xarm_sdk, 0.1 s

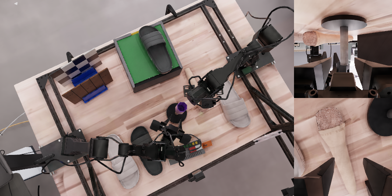R -46 -172 86, 2 7 -100, 38 92 8, 44. L -104 -21 81, 59 -73 -34, 78 63 1, 43. Camera -164 170 1386, 16 -9 -98, -45 -89 1
right.set_servo_cartesian([-45.9, -172.4, 85.7, 175.6, -0.5, 157.9])
right.set_gripper_position(468)
left.set_servo_cartesian([-104.5, -20.8, 81.4, 178.3, 70.0, 127.4])
left.set_gripper_position(458)

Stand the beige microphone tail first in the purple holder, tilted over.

right.set_servo_cartesian([-30.9, -181.3, 79.7, 178.9, 0.2, 171.1])
right.set_gripper_position(467)
left.set_servo_cartesian([-96.9, -25.1, 79.7, 183.0, 72.4, 134.5])
left.set_gripper_position(466)
